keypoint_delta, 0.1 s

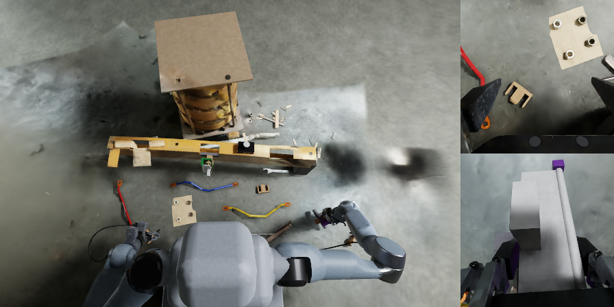R 581 1461 157, 0 100 0, 48 0 -88, 54. L -402 1312 89, 6 90 43, 99 0 -13, 101. Camera 1546, 1 93 36, 100 -1 0

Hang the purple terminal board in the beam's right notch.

R499500493510499494499501522 L500500500
